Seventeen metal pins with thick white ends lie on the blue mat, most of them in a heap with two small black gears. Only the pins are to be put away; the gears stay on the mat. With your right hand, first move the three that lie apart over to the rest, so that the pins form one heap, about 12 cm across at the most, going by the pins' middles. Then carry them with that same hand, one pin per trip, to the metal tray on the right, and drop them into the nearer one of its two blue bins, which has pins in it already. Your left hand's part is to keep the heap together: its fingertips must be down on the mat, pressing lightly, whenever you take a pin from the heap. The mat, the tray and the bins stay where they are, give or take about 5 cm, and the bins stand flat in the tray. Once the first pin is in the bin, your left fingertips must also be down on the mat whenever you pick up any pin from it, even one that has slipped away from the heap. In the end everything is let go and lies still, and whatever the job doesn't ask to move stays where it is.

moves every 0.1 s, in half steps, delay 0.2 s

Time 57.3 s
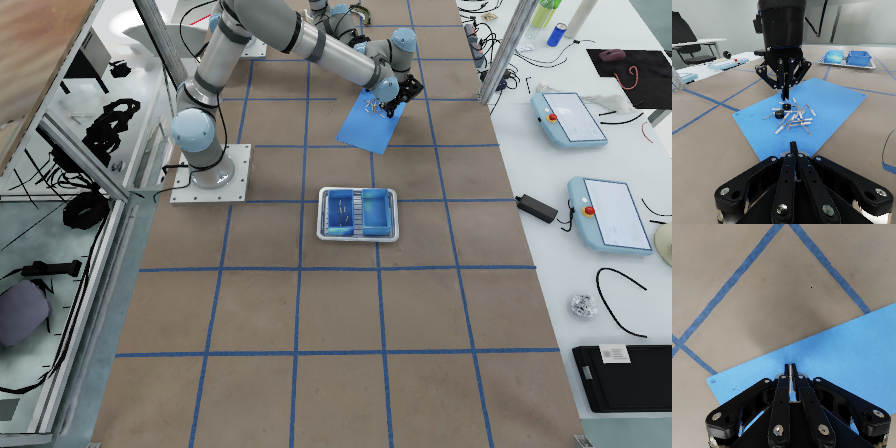C562 R553748502500600500430500428008 L534746534537555425410500456000

R498490500 L500504502
R498482500 L500504502
R498470500 L500504502
R500458500 L500504502
R502448500 L500504502
R504444501 L500504502
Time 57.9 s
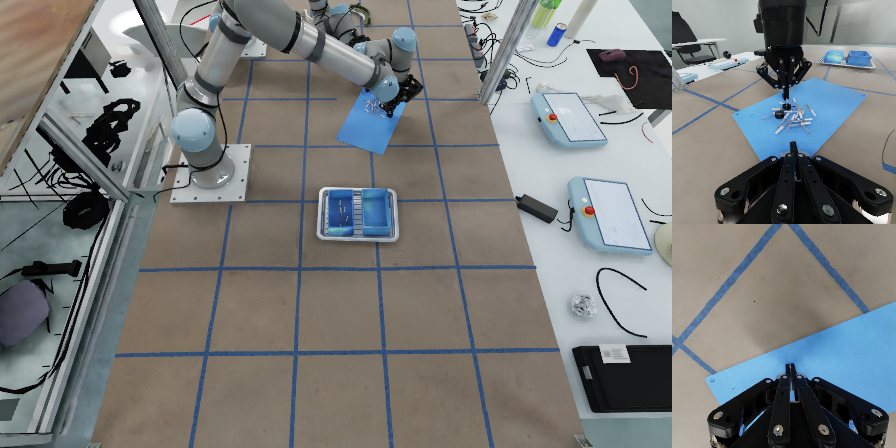C562 R553747502499600500430499428005 L534746534537555425410500456000

R504442501 L500504502
R504446501 L500504502
R502456500 L500504502
R502468500 L500504502
R502478500 L500504502
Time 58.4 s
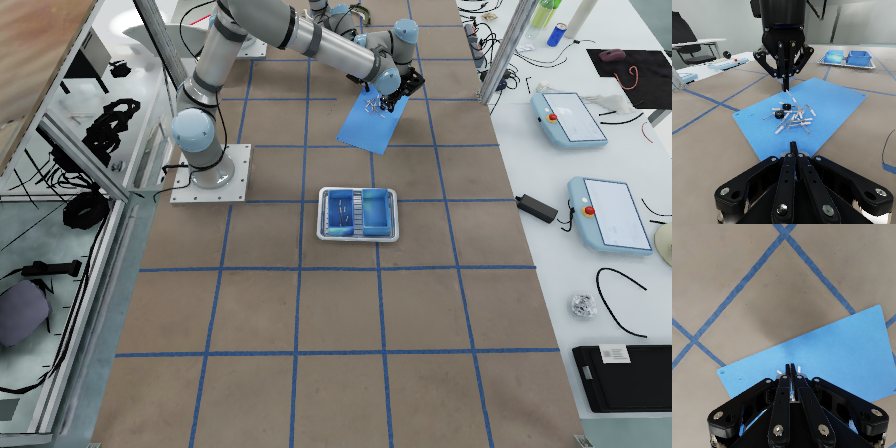C562 R553741502499600500430499428005 L534746534537555425410500456000

R502486500 L500504502
R504490501 L500504502
R502492500 L500504502
R502494500 L500504502
R502494500 L500504502
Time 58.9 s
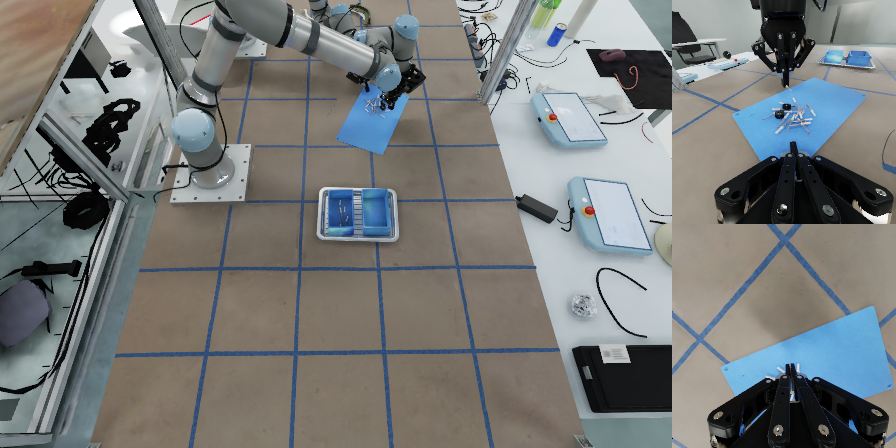C562 R553738502500600500430499428005 L534746534537555425410500456000

R502496500 L500504502
R502496500 L500504502
R502496500 L500504502
R502496500 L500504502
R502496500 L500504502
L500504502
L500504502
L500504502
L500504502
L500504502
L500504502
L500504502
R500500480500504500496 L500504502
R502494425500512500496 L500504502
R498486345500526500496 L500504502
R486480255500544500496 L500504502
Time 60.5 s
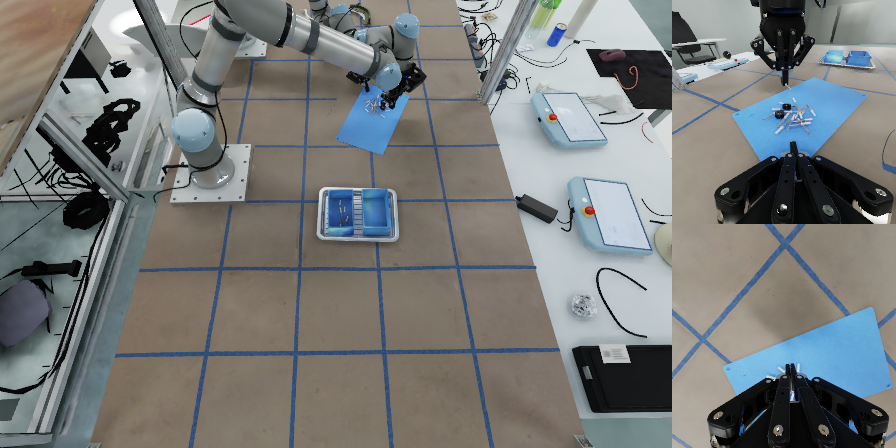C562 R553737500500600500430500429005 L534746534537555425410500456000

R484482286500538500496 L500504502
R460478228500550500496 L500504502
R464484296500538500496 L500504502
R432482239500552500496 L500504502
R441488302502540500496 L500504502
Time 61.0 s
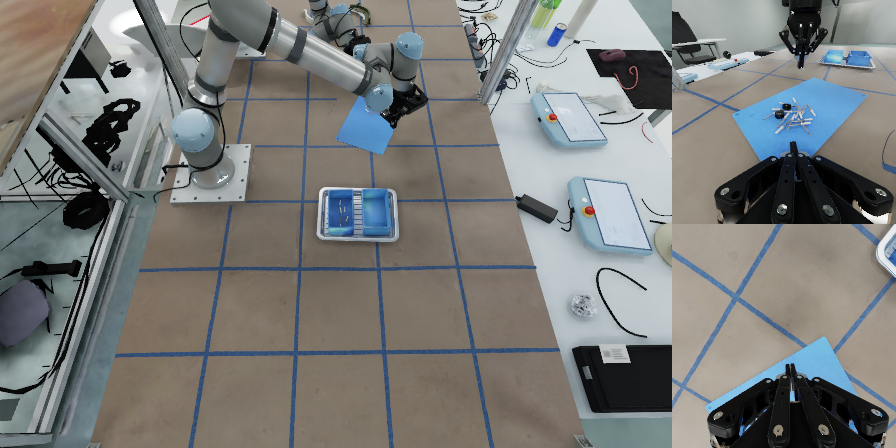C562 R551734467500600499417500445005 L534746534537555425410500456000

R404488250502554500496 L500504502
R419492310502540500496 L500504502
R380492270500552500496 L500504502
R344494254500562500496 L500504502
R365496302500552500496 L500504502
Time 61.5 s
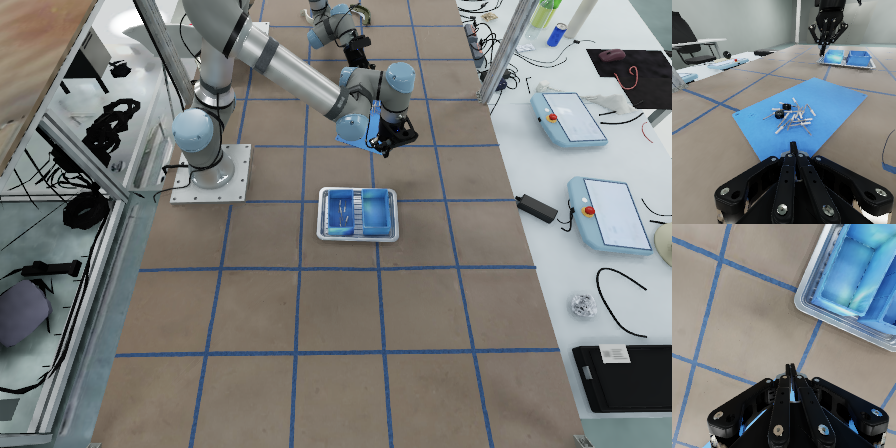C562 R540732434500600500406500466005 L534746534537555425410500456000

R341500304500556500496 L500504502
R334504327500554500496 L500504502
R339508348500552500496 L500504502
R365508384500542500496 L500504502
R406506426500530500496 L500504502
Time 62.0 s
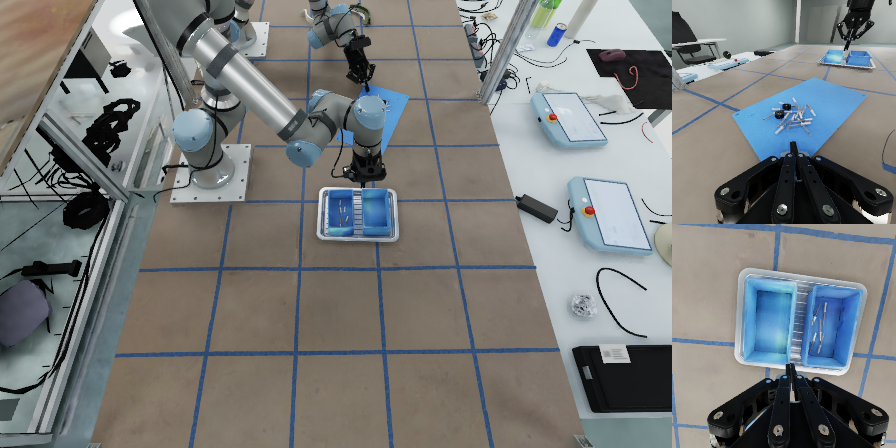C562 R520731405500600500400500492005 L534746534537555425410500456000

R442506459500518500496 L500504502
R469504480500510500496 L500504502
R485504491 L500504502
R492502497 L500504502
R496502499 L500504502
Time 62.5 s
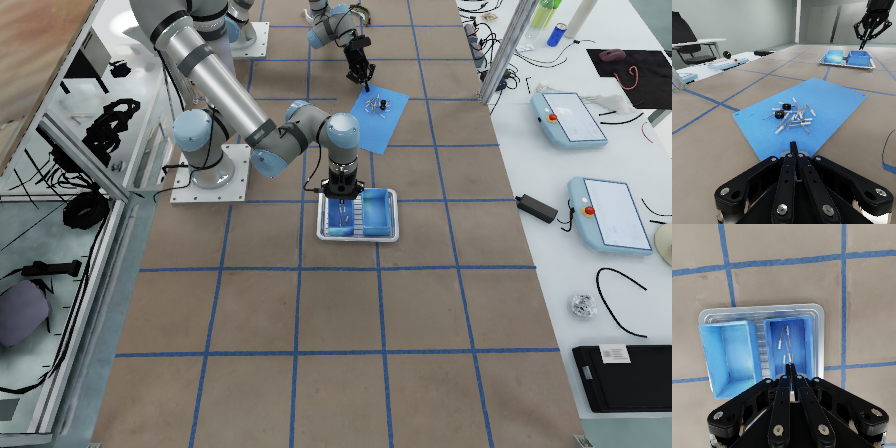C562 R506732393500600500400500507005 L534746534537555425410500456000

L500504502
L500504502
L500504502
L500504502
L500504502
L500504502
L500504502
L500504502
R500512500 L500504502
R500522500 L500504502
R500532500 L500504502
R500536500 L500504502
R500536500 L500504502
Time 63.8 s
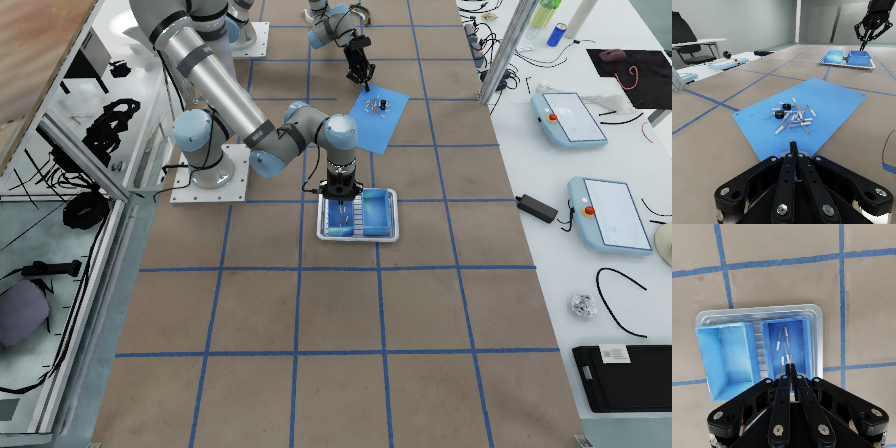C562 R506733393500600500400500508005 L534746534537555425410500456000

R500532500 L500504502
R500526500502500500514 L500504502
R500522500502500500514 L500504502
R500504500502500500514 L500504502
R500486500500500500514 L500504502
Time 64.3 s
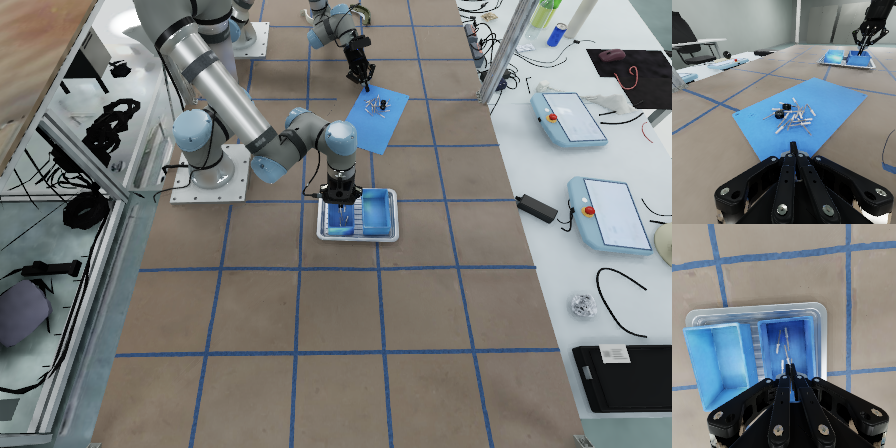C562 R506738393500600500400500508005 L534746534537555425410500456000

R500472500 L500504502
R500460500 L500504502
R502454500 L500504502
R500464500 L500504502
R500474500 L500504502
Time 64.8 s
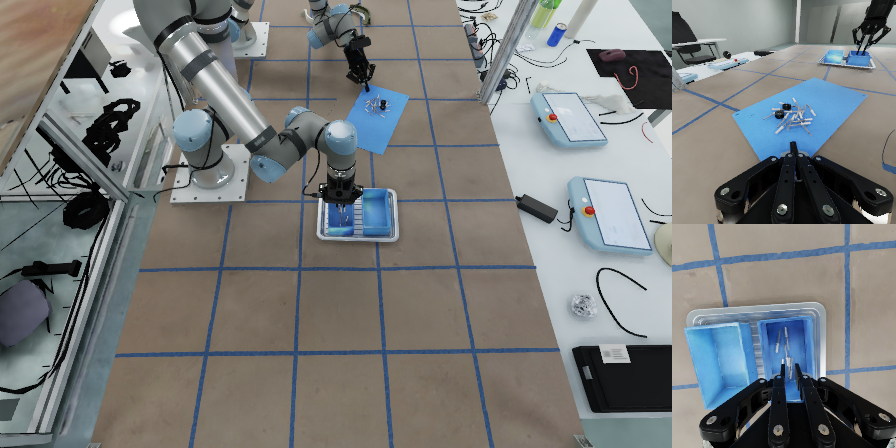C562 R506735393500600500400500508019 L534746534537555425410500456000

R500484500 L500504502
R502492500 L500504502
R502494498 L500504502
L500504502
L500504502
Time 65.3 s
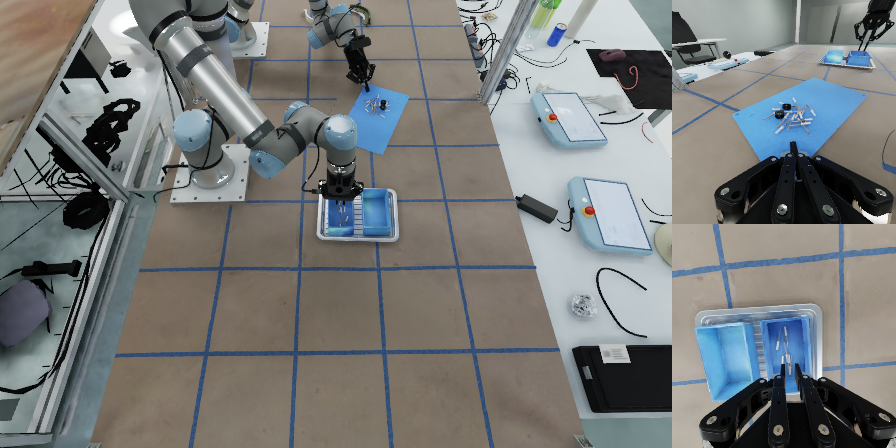C562 R505732393500600500400500508019 L534746534537555425410500456000

L500504502
L500504502
L500504502
L500504502
L500504502
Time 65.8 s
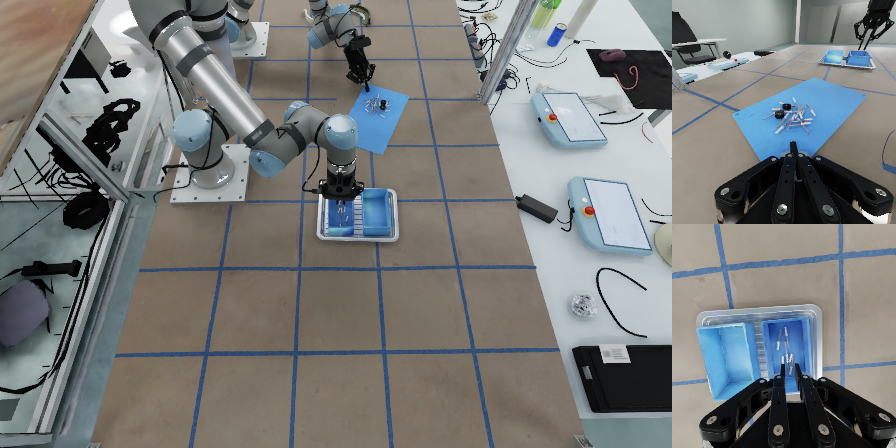C562 R506732393500600500400500508019 L534746534537555425410500456000

L500504502
R506502509500496500500 L500504502
R527504531500490500500 L500504502
R554506569500482500500 L500504502
R587508616500472500500 L500504502
R615512670500462502500 L500504502
R632516723500452502500 L500504502
R605514690500460502500 L500504502
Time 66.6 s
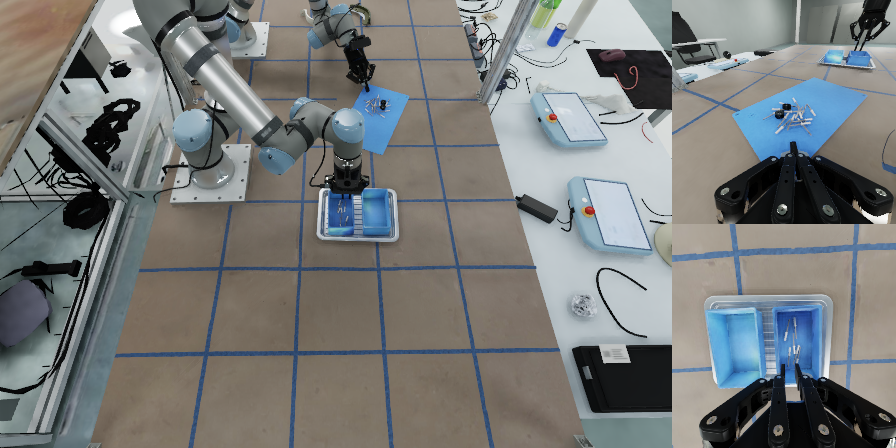C562 R513732402500600500400500499019 L534746534537555425410500456000

R604518731502454500500 L500504502
R595522770502450500500 L500504502
R571520722502458500500 L500504502
R561524765500454500500 L500504502
R538520700500466500500 L500504502
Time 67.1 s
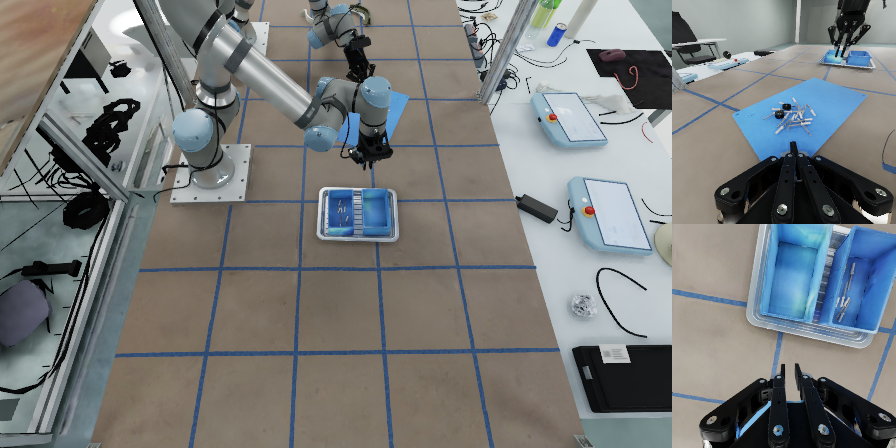C562 R530735437500600500403500475019 L534746534537555425410500456000

R529524741500460500500 L500504502
R513528773500456500500 L500504502
R505524725500464500500 L500504502
R490528744500462500500 L500504502
R475528737500464500500 L500504502
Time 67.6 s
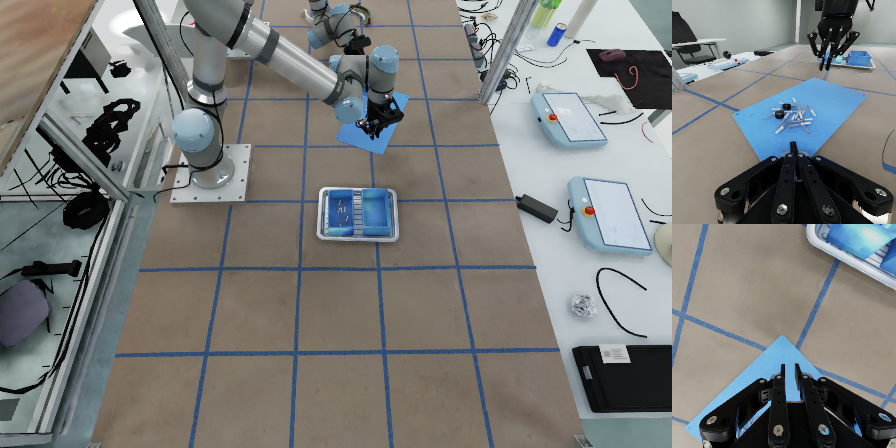C562 R536738473500600500411500455019 L534746534537555425410500456000

R467526724500466500500 L500504502
R467522681500472500500 L500504502
R475516624500482502500 L500504502
R482512574500490502500 L500504502
R491508537 L500504502
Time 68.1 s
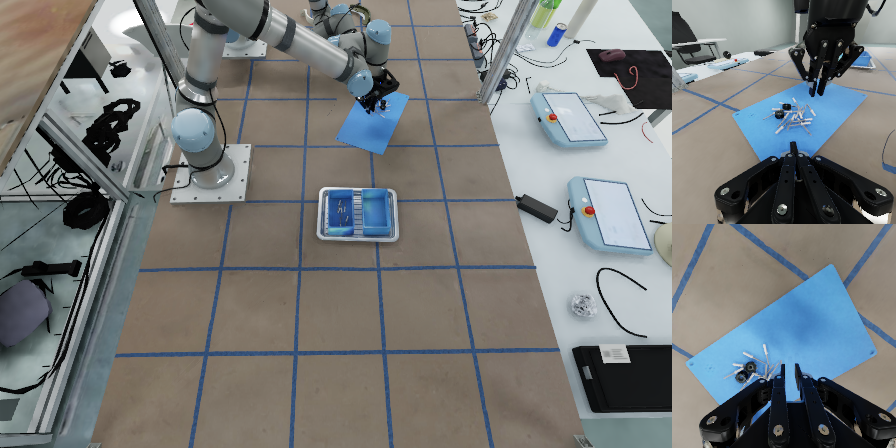C562 R532741505500600500420500440019 L534746534537555425410500456000

R495506517 L500504502
R497504508 L500504502
R497502504 L500504502
R500502502 L500504502
L500504502
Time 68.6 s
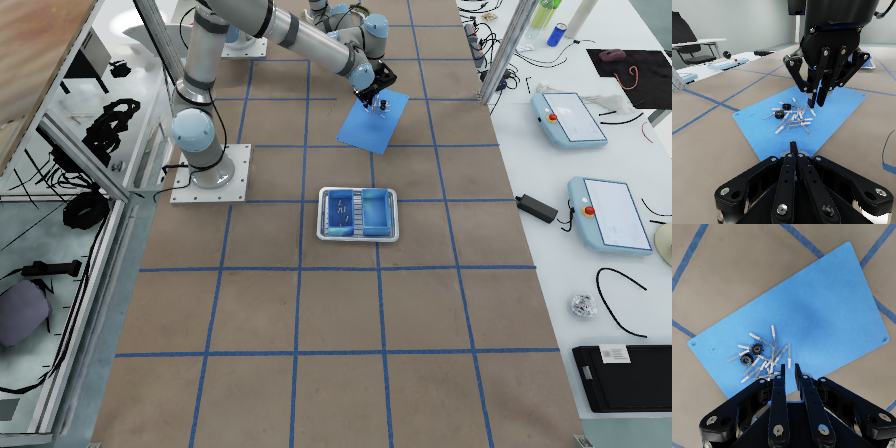C562 R531742509500600500421500439019 L534746534537555425410500456000

L500504502
L500504502
L500504502
L500504502
L500504502
L500504502
R498508498500500500495 L500504502
R498514498500498500495 L500504502
R500526498500498500495 L500504502
R498536498 L500504502
R500534498 L500504502
R500528498 L500504502
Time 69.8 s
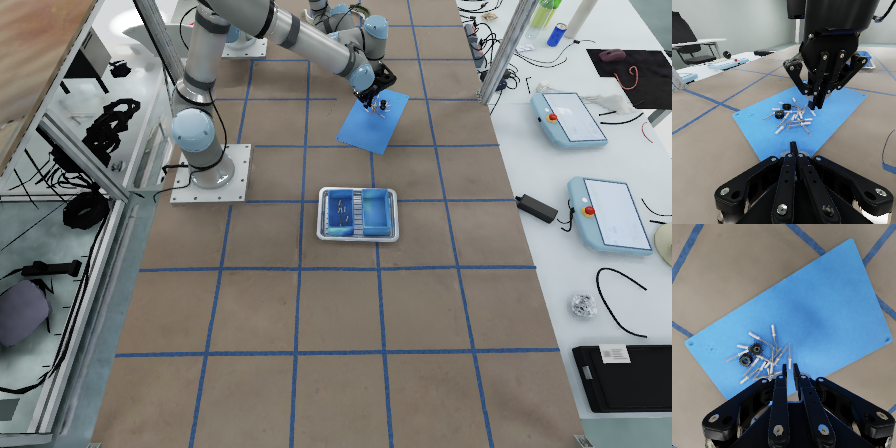C562 R531744509499600500421499438013 L534746534537555425410500456000

R500522498 L500504502
R500516500 L500504502
R498510500 L500504502
R498506500 L500504502
R498504500 L500504502
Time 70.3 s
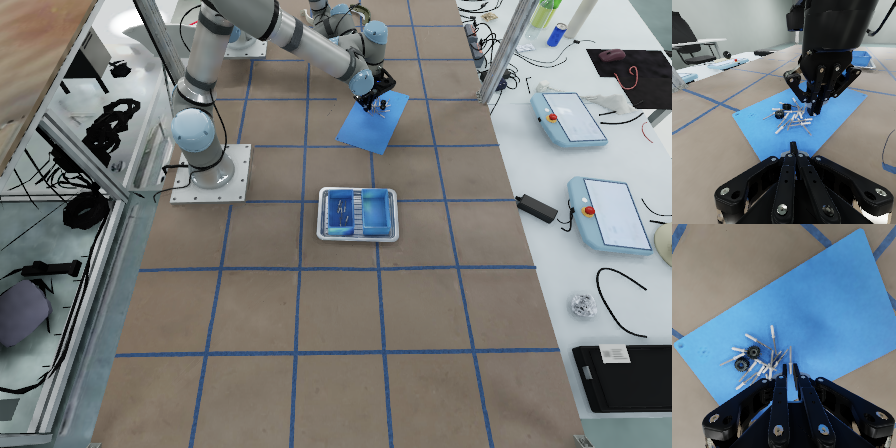C562 R531748509499600500422499438013 L534746534537555425410500456000

R498502500500500500487 L500504502
R500502498500500500487 L500504502
R500502498500500500487 L500504502
L500504502
L500504502
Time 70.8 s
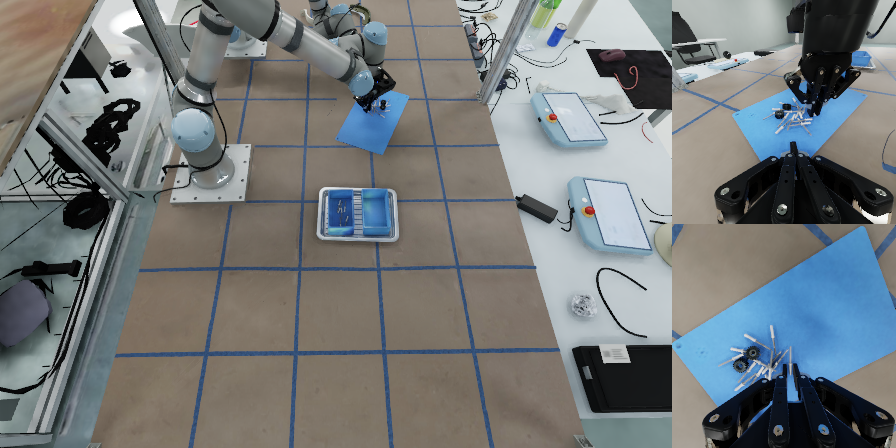C562 R531748509499600500422499438005 L534746534537555425410500456000

L500504502
L500504502
L500504502
L500504502
L500504502
L500504502
L500504502
R500498502 L500504502
R500490502 L500504502
R500482502 L500504502
R498470502 L500504502
R500458502 L500504502
R502450502 L500504502
R502446502 L500504502
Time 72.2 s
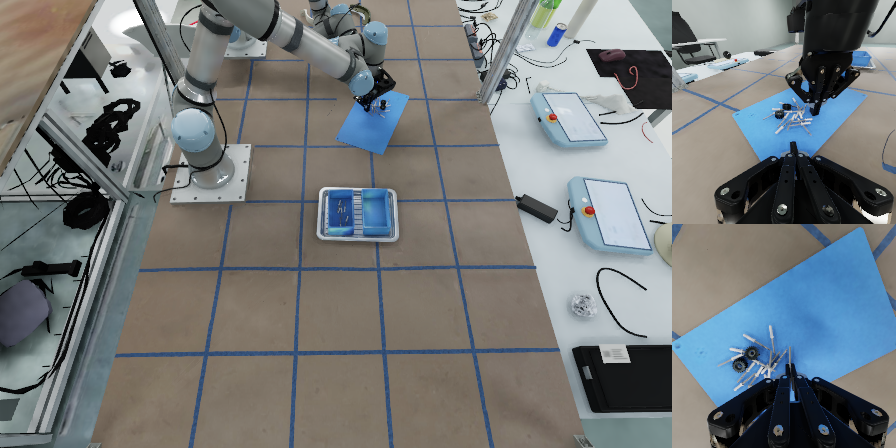C562 R531747509499600500422499438005 L534746534537555425410500456000

R502446502 L500504502
R502448502 L500504502
R502460502 L500504502
R502470502 L500504502
R502480502 L500504502
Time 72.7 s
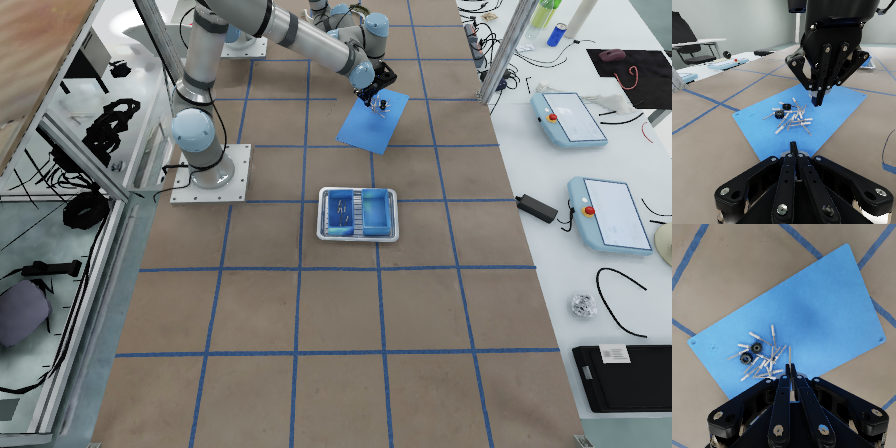C562 R531740509499600500422499438005 L534746534537555425410500456000

R502488502 L500504502
R502490502 L500504502
R502492502 L500504502
R502494502 L500504502
R502494502 L500504502
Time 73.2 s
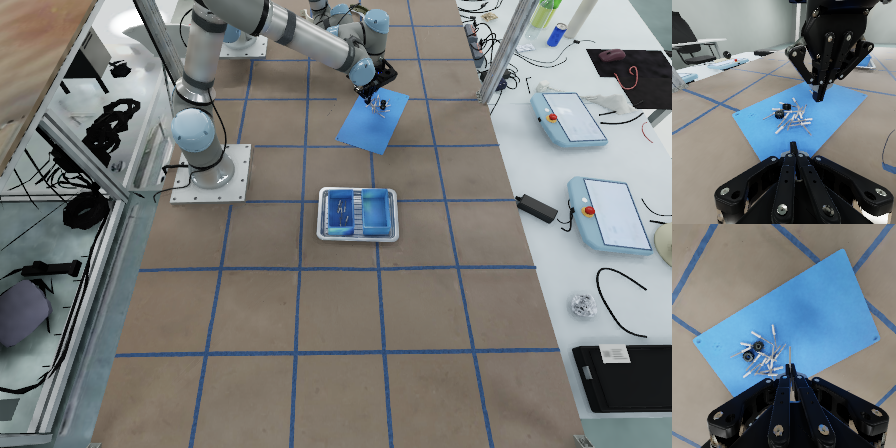C562 R531738509499600500422499438005 L534746534537555425410500456000

R502494502 L500504502
R502494502 L500504502
R502494502 L500504502
R502494502 L500504502
R502496502 L500504502
L500504502
L500504502
L500504502
L500504502
L500504502
R503500484500504500496 L500504502
R514496444500510500496 L500504502
R526492379500522500496 L500504502
R536488303500534500496 L500504502
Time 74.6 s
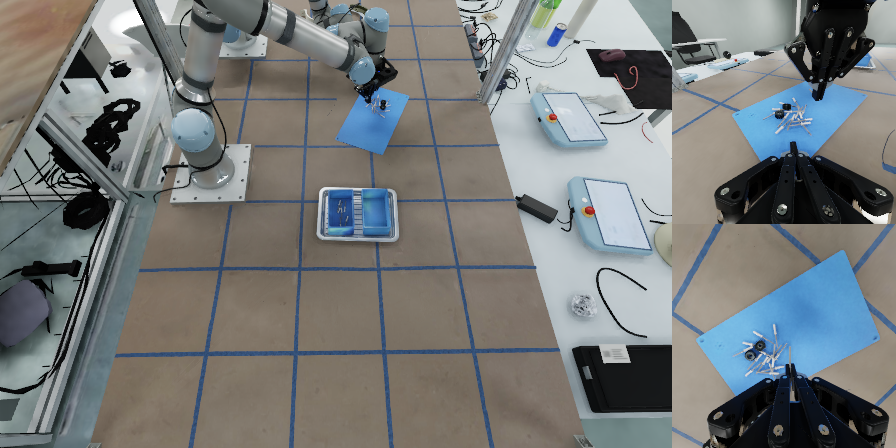C562 R531737509500600500421499438005 L534746534537555425410500456000

R537486230500548500496 L500504502
R528488271500540500496 L500504502
R511486228500548500496 L500504502
R503490297500536500496 L500504502
R483488247500546500496 L500504502
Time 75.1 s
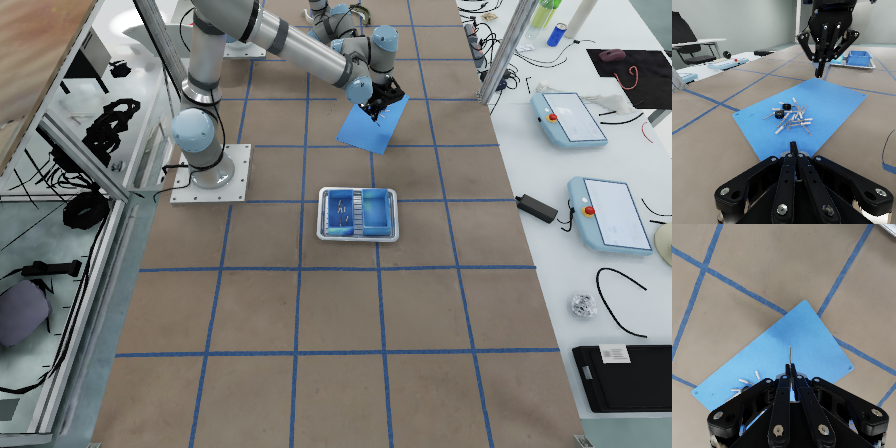C562 R536736481499600500412499453005 L534746534537555425410500456000

R459488204500556500496 L500504502
R460490255500546500496 L500504502
R433490223500554500496 L500504502
R443494300500540500496 L500504502
R417494275500548500496 L500504502
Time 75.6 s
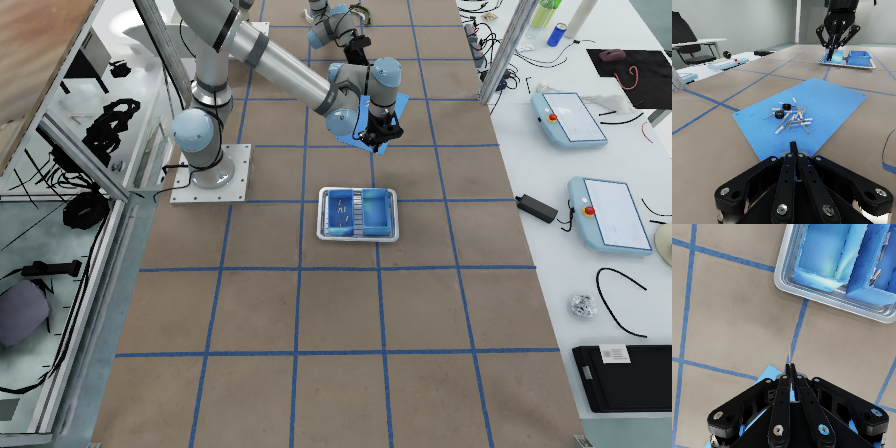C562 R533733439499600499403499478005 L534746534537555425410500456000

R393494265500552500496 L500504502
R407496310500542498496 L500504502
R391496309500546498496 L500504502
R387498327500544498496 L500504502
R388498345500540500496 L500504502
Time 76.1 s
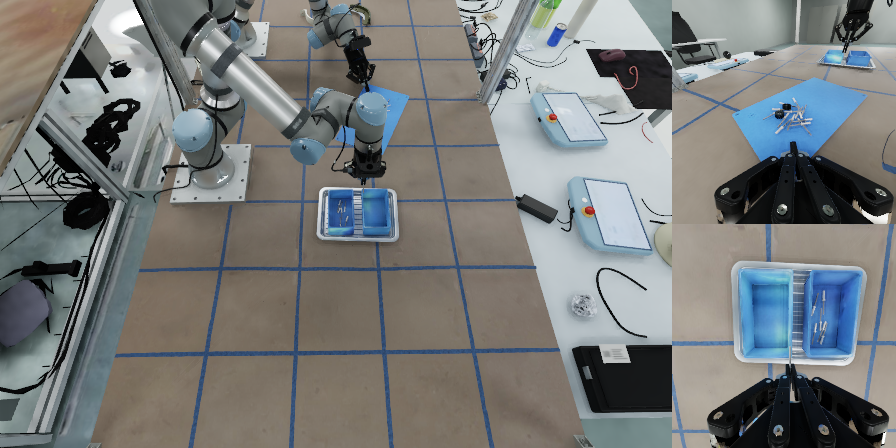C562 R522732409499600499400499500005 L534746534537555425410500456000

R406500379500534500496 L500504502
R434500419502522500496 L500504502
R460500454502514500496 L500504502
R478500476502506500496 L500504502
R488502490 L500504502
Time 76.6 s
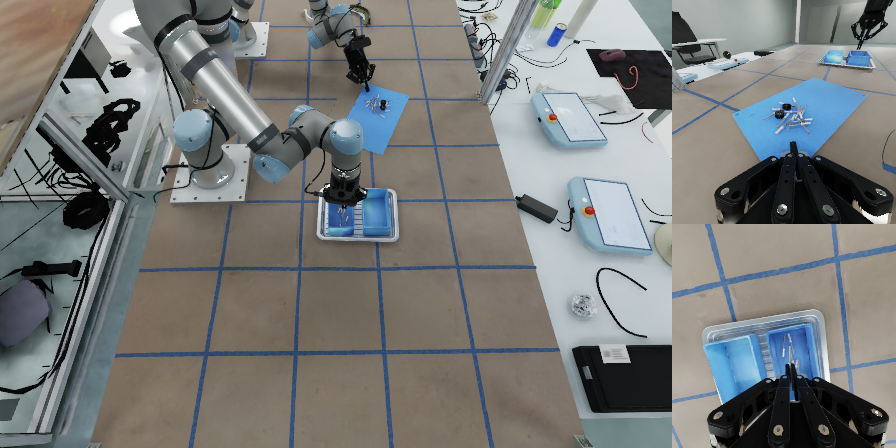C562 R507732387500600500402500519005 L534746534537555425410500456000

R493502495 L500504502
R496502499 L500504502
L500504502
L500504502
L500504502
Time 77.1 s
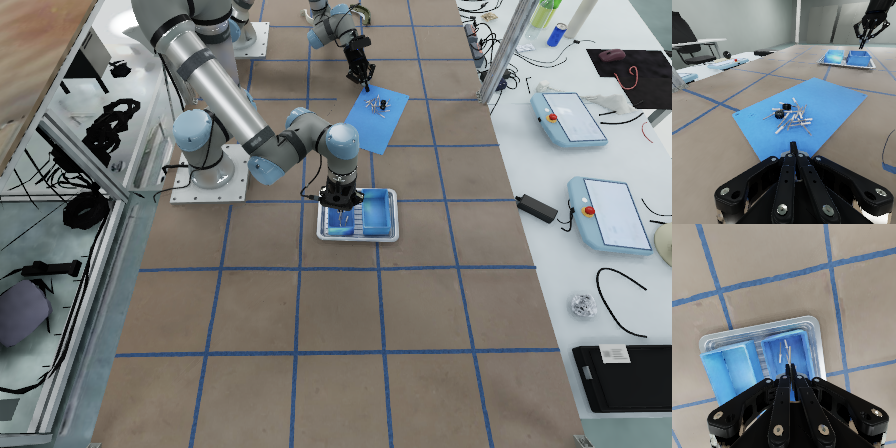C562 R506732386499600500402499520005 L534746534537555425410500456000

L500504502
L500504502
L500504502
L500504502
L500504502
R500512498 L500504502
R500522498 L500504502
R500530498 L500504502
R500536500 L500504502
R500536500 L500504502
R500532500 L500504502
R500528500500500500514 L500504502
R500522500500500500514 L500504502
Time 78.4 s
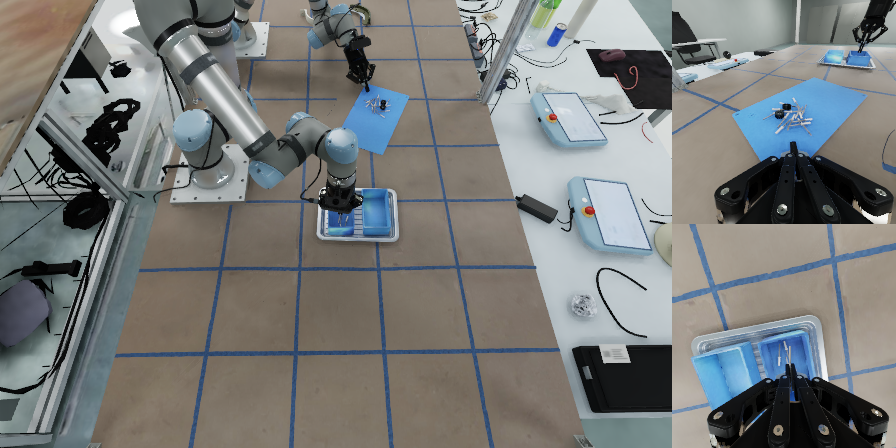C562 R506737386500600500402499520005 L534746534537555425410500456000

R502504500500500500514 L500504502
R502486500500500500514 L500504502
R502472500 L500504502
R502460498 L500504502
R502454498 L500504502
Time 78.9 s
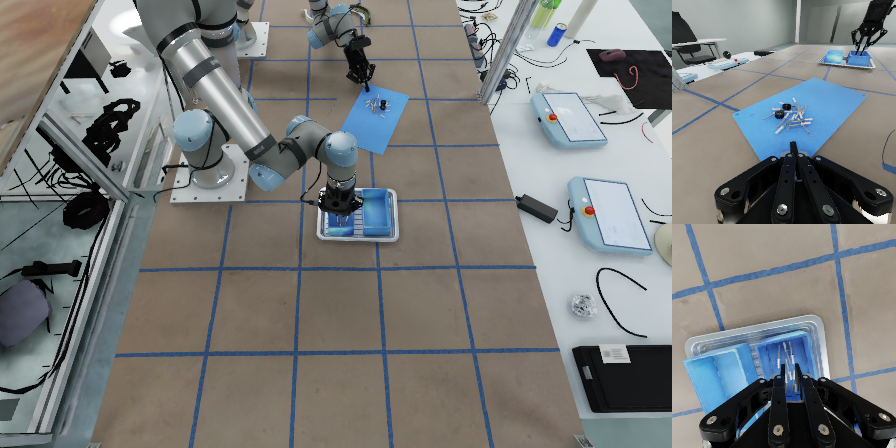C562 R505738386499600501402499520019 L534746534537555425410500456000

R502464498 L500504502
R502474498 L500504502
R502484498 L500504502
R502492498 L500504502
R502496498 L500504502
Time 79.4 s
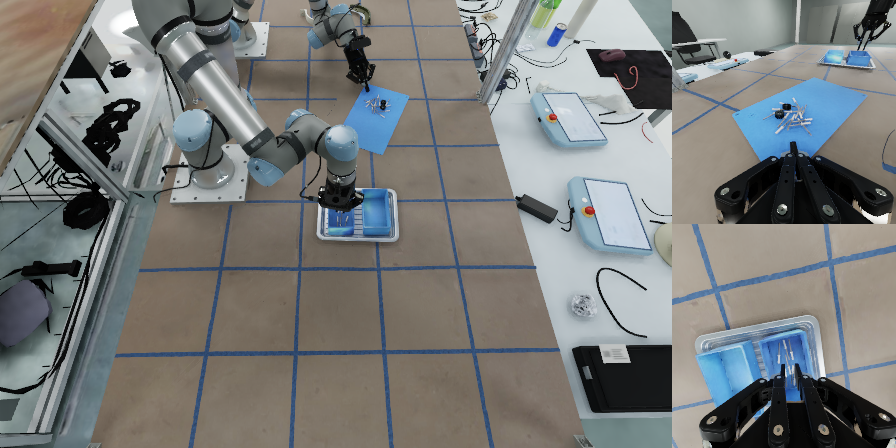C562 R505733386499600501402499520019 L534746534537555425410500456000

L500504502
L500504502
L500504502
L500504502
L500504502
L500504502
L500504502
L500504502
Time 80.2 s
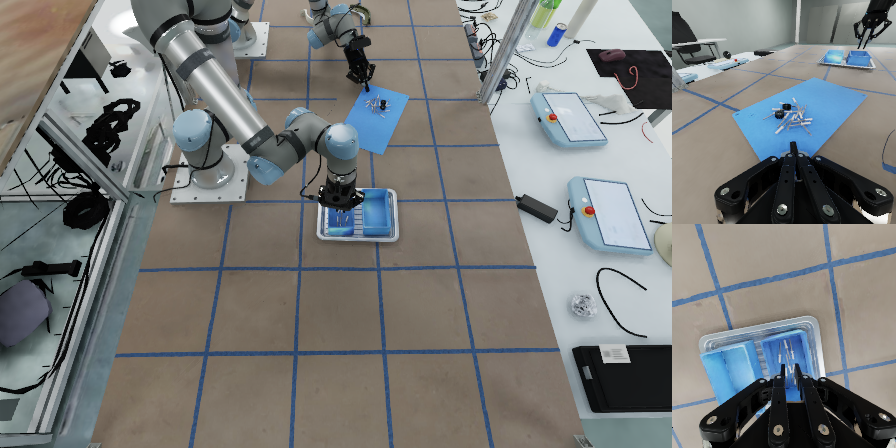C562 R506732386500600500402500520019 L534746534537555425410500456000

L500504502
L500504502
L500504502
L500504502
L500504502
R507500507500498500500 L500504502
R531500528500490500500 L500504502
R566500561500478500500 L500504502
R605500605498462500500 L500504502
R640504656498446500500 L500504502
R665508709500432500500 L500504502
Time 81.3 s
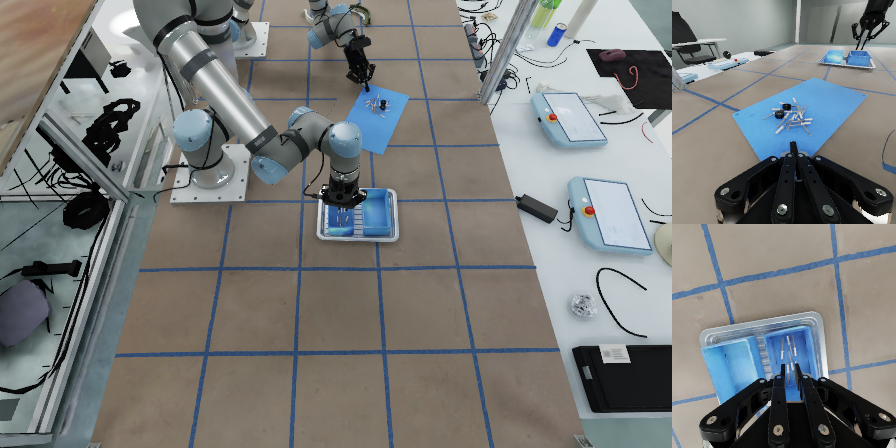C562 R510732390499600500401499515019 L534746534537555425410500456000

R634508677500444500500 L500504502
R638512721500438500500 L500504502
R635518763500432500500 L500504502
R604516718500444500500 L500504502
R600520764500436500500 L500504502
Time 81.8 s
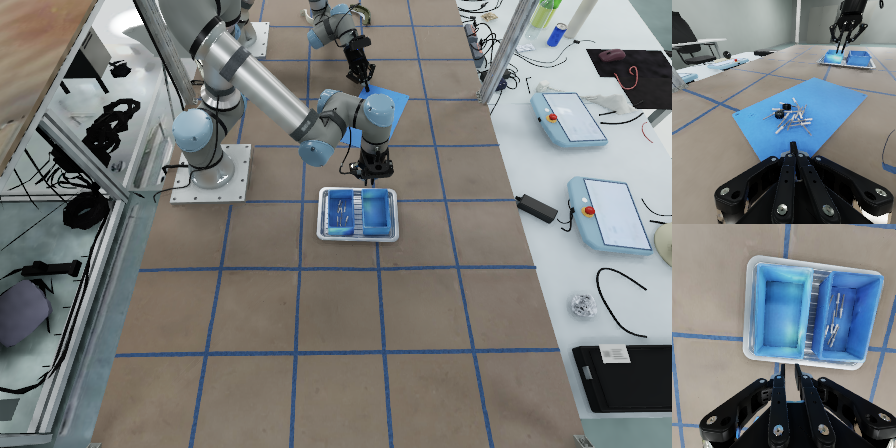C562 R532734419499600500401499484019 L534746534537555425410500456000

R567516699500454500500 L500504502
R563522745500446500500 L500504502
R550526782500440500500 L500504502
R535522732500452498500 L500504502
R523524752500448498500 L500504502
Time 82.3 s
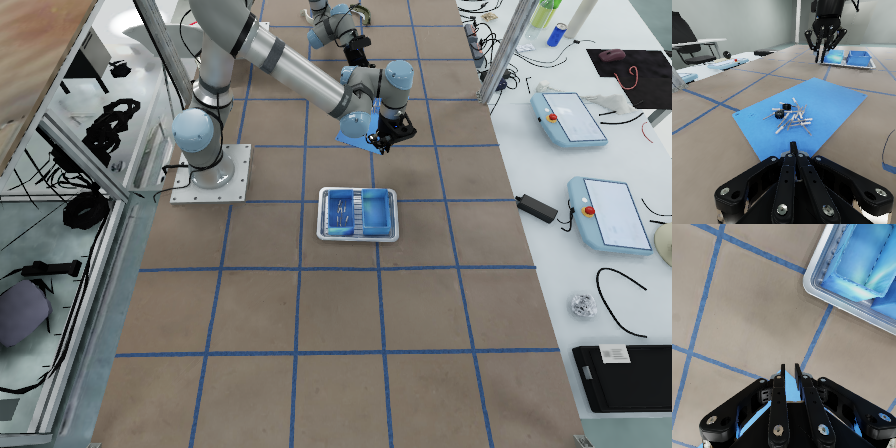C562 R545737455499600500410499456019 L534746534537555425410500456000

R505526747500450498500 L500504502
R495524735500452500500 L500504502
R491520694500462500500 L500504502
R492514633500474500500 L500504502
R493508580500484500500 L500504502
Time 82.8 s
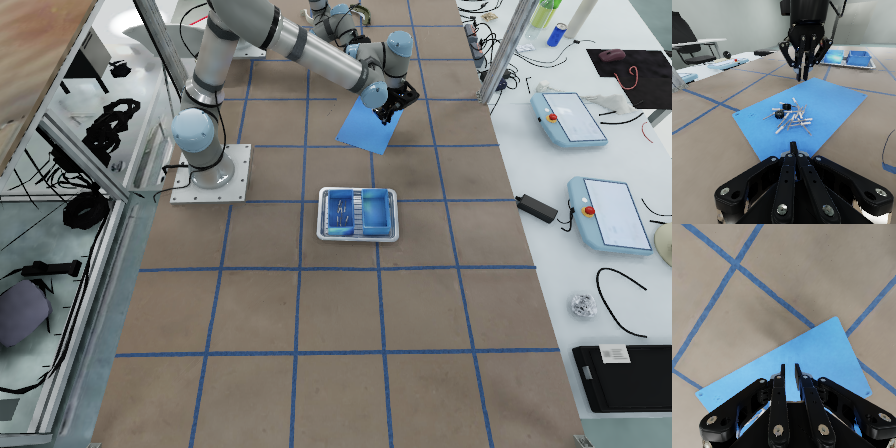C562 R547740488500600500424500436019 L534746534537555425410500456000

R496504542500492500500 L500504502
R498502520 L500504502
R500500510 L500504502
R501500504 L500504502
L500504502
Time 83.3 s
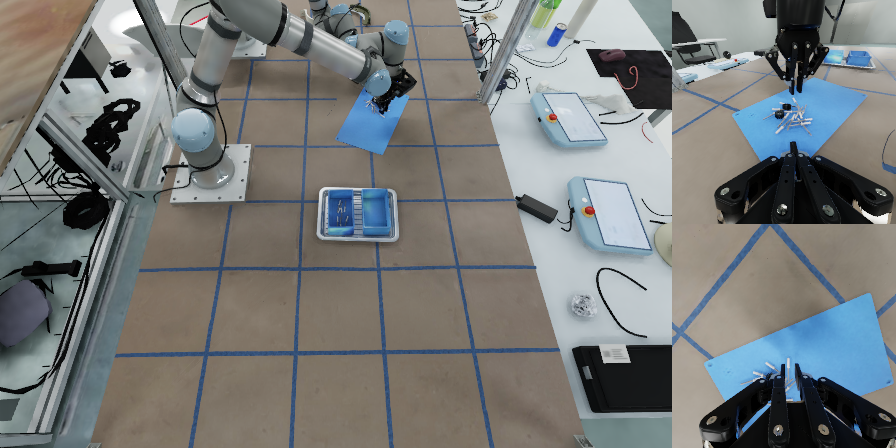C562 R546742501500600500429500429019 L534746534537555425410500456000

L500504502
L500504502
L500504502
L500504502
L500504502
L500504502
L500504502
R500508500500500500495 L500504502
R500516500500500500495 L500504502
R500528500500500500495 L500504502
R500536500 L500504502
R498538500 L500504502
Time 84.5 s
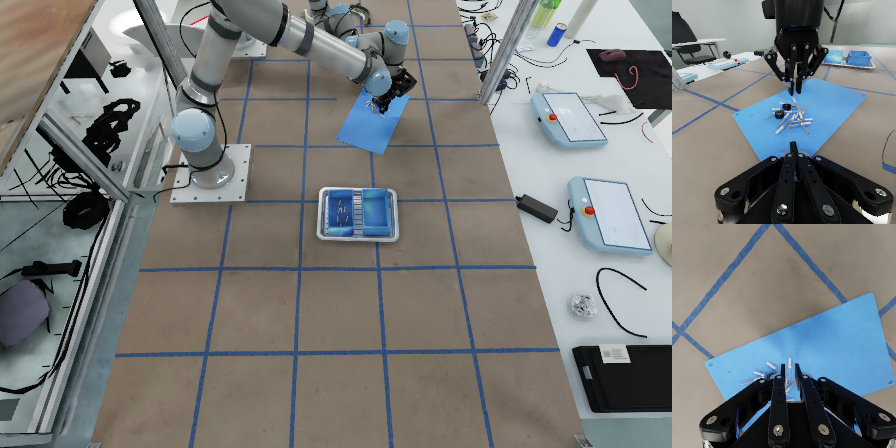C562 R546743502500600500430500429014 L534746534537555425410500456000

R498532500 L500504502
R498524500 L500504502
R498516500 L500504502
R498512500 L500504502
R498508500 L500504502
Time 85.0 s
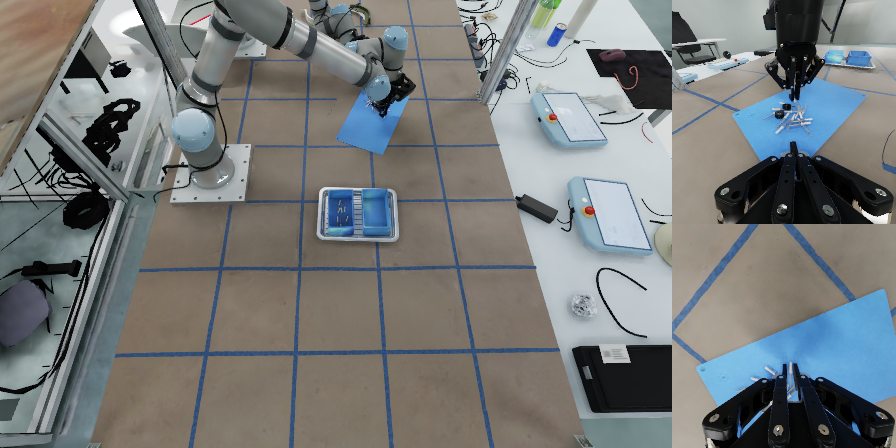C562 R546747502500600500430500429013 L534746534537555425410500456000

R498506500 L500504502
R498504500500500500487 L500504502
R498502500500500500487 L500504502
R498502500500500500487 L500504502
L500504502
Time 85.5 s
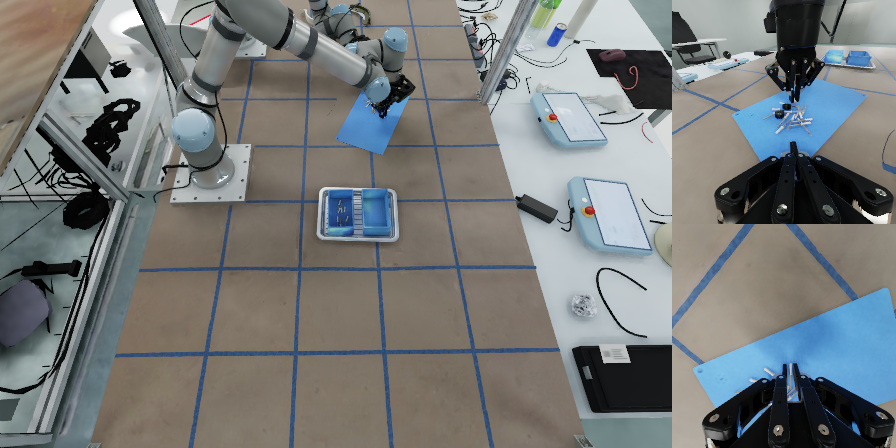C562 R546748502500600500430500429013 L534746534537555425410500456000

L500504502
L500504502
L500504502
L500504502
L500504502
L500504502
L500504502
L500504502
R500498500 L500504502
R500490500 L500504502
R500480500 L500504502
R500470500 L500504502
R502458500 L500504502
R504450501 L500504502
R504446501 L500504502
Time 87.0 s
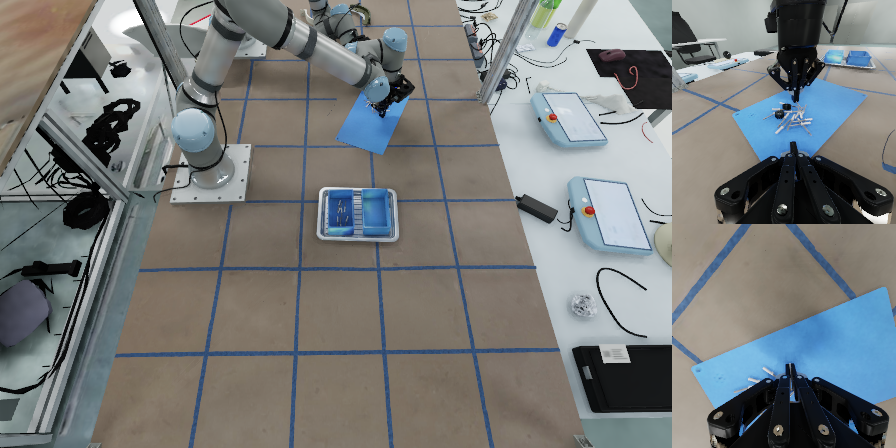C562 R546747502499600500430499429005 L534746534537555425410500456000

R504444501 L500504502
R504446501 L500504502
R504458501 L500504502
R502470500 L500504502
R502480500 L500504502
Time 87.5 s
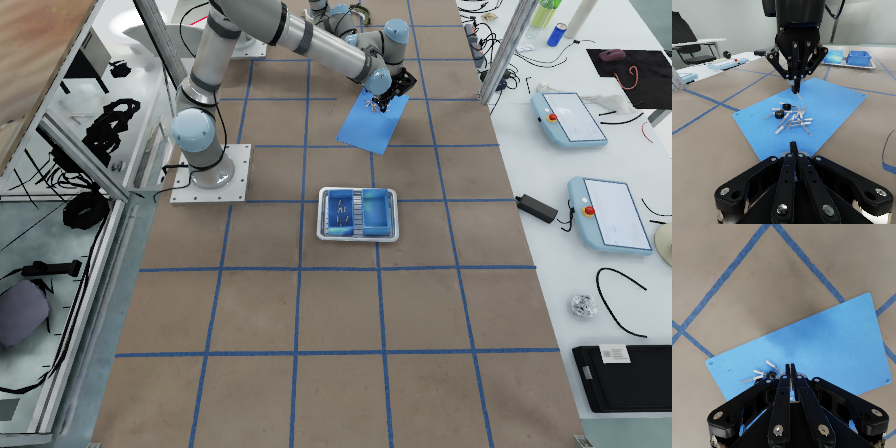C562 R546740502499600500430499429005 L534746534537555425410500456000

R502486500 L500504502
R502490500 L500504502
R504490501 L500504502
R504492501 L500504502
R502494500 L500504502
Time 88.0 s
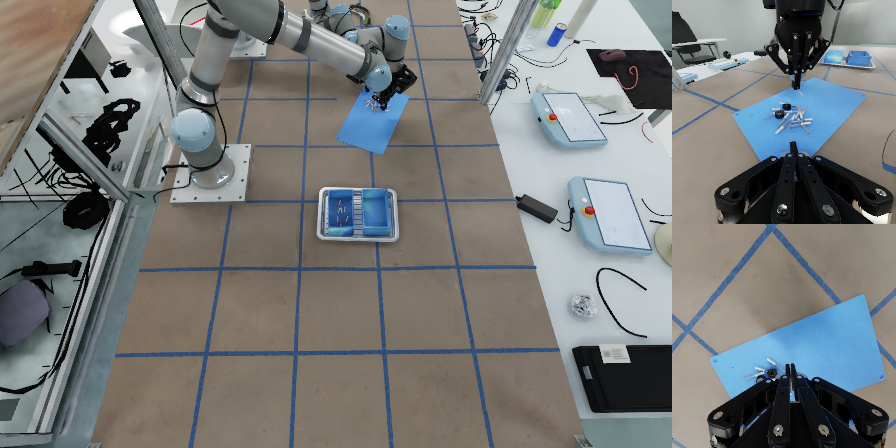C562 R546738502499600500430499429005 L534746534537555425410500456000

L500504502
L500504502
L500504502
L500504502
L500504502
R503498484500502500496 L500504502
R507496442500510500496 L500504502
R510492380500520500496 L500504502
R510488303500534500496 L500504502
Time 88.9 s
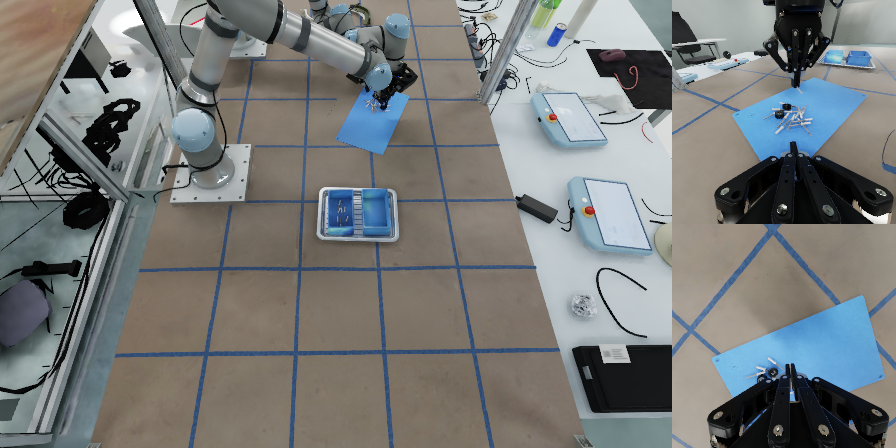C562 R546737501500600500430500429005 L534746534537555425410500456000

R500482234500548500496 L500504502
R495484273500540500496 L500504502
R476484233500548500496 L500504502
R449484204500556500496 L500504502
R451488257500546500496 L500504502
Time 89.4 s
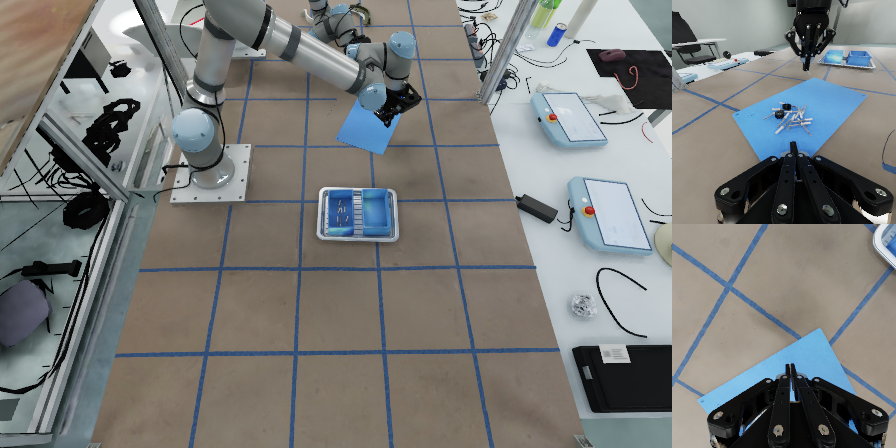C562 R547735473500600500419500442005 L534746534537555425410500456000

R422486227500554500496 L500504502
R435492303500540500496 L500504502
R407492274500548500496 L500504502
R378492258500556500496 L500504502
R396494304500546500496 L500504502
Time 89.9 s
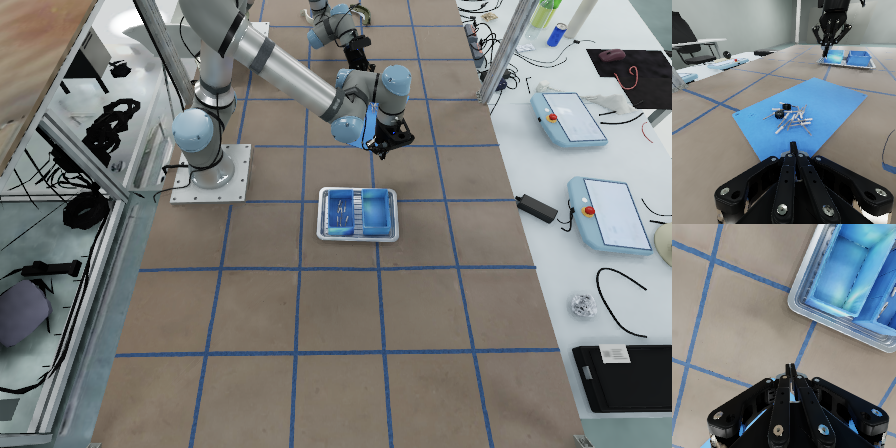C562 R539733435500600500407499464005 L534746534537555425410500456000

R372496298500550500496 L500504502
R360498312500550500496 L500504502
R352502322500552500496 L500504502
R359502348500546500496 L500504502
R389504386500538500496 L500504502
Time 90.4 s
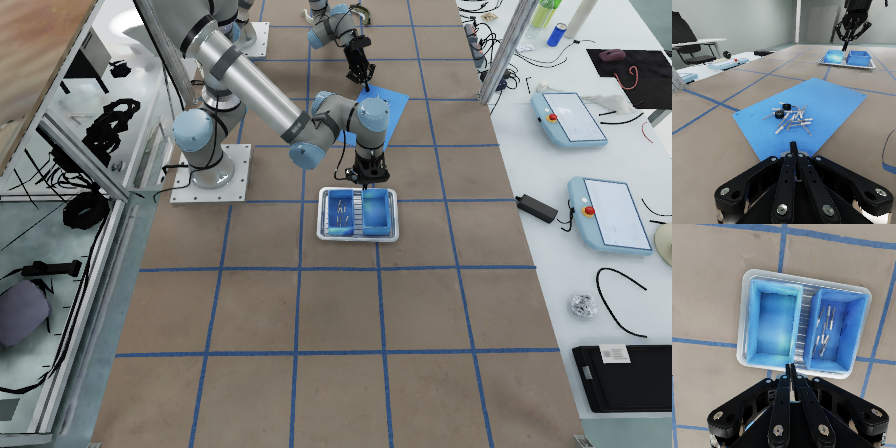C562 R520732401499600500400499492005 L534746534537555425410500456000

R424504427500524500496 L500504502
R455502459500514500496 L500504502
R475502479500508500496 L500504502
R488502490 L500504502
R495502495 L500504502
